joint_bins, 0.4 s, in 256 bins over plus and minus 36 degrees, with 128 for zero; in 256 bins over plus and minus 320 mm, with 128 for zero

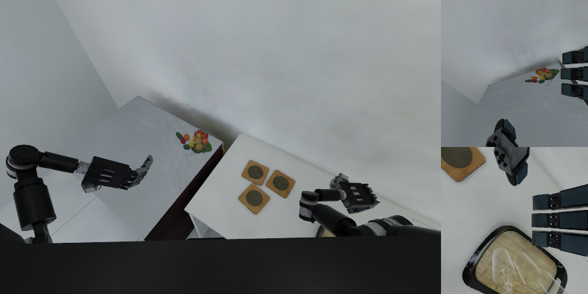R joints 111 -76 -89 -17 108 -81 -42, 392 -600 220, 6 20 -98, 56 81 20, 36, tips -110 -65 131, -106 -108 131, -82 -128 132, -57 -143 123. L joints -77 -64 -146 98 -70 -119 -12, 476 430 432, 90 31 -31, 30 -95 -9, 114, tips -112 41 144, -161 174 130, -136 197 129, -110 216 121. Torso joints 346. Base. Camera 43 -2 1138, 59 -1 -81, -2 -100 0

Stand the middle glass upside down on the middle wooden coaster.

131 155 190 138 193 69 137 80 128 128 128 128 128 128 128 128 128 128 128 128 128 128 128 128 128 128 128 255 128 128 128 128 128 128 128 128 128 128 128 128 128 128 128 128
